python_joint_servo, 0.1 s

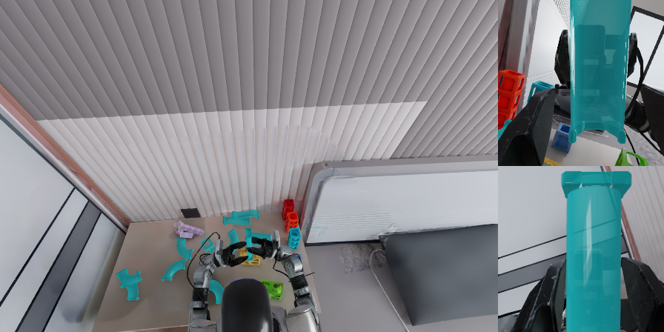R joints -22 -15 4 0 54 18 64, 278 -14 232, 18 86 47, 95 -3 -32, 39. L joints -23 17 -2 1 -42 26 -71, 266 -3 196, 8 -93 35, -95 4 32, 61. Camera -47 -11 1051, 66 -4 -75, -10 -99 -3
right.servo_j([-0.382, -0.267, 0.070, 0.004, 0.939, 0.312, 1.112])
right.gripper.move(0.039)
left.servo_j([-0.400, 0.302, -0.041, 0.012, -0.733, 0.455, -1.248])
left.gripper.move(0.061)

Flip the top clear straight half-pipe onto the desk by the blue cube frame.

right.gripper.move(0.000)
left.servo_j([-0.399, 0.290, -0.053, 0.002, -0.720, 0.453, -1.230])
left.gripper.move(0.060)
